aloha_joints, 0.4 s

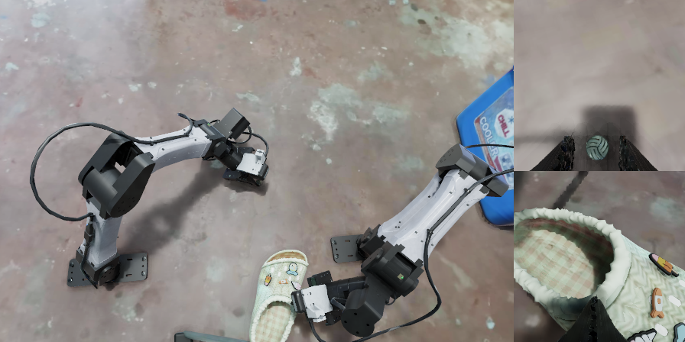R joints 134 50 27 -25 27 24, -118 -117 107, -9 74 -66, 99 15 3, 0. L joints -48 124 82 -31 42 64, 214 -59 25, -35 -61 -71, -87 50 1, 31. Camera -81 5 883, 35 -7 -93, -9 -100 4
[-0.839, 2.160, 1.431, -0.537, 0.729, 1.121, 0.33, 2.341, 0.869, 0.470, -0.431, 0.464, 0.417, 0.00]

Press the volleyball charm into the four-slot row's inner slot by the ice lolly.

[-0.840, 2.173, 1.429, -0.521, 0.741, 1.117, 0.34, 2.341, 0.871, 0.470, -0.427, 0.464, 0.417, 0.00]
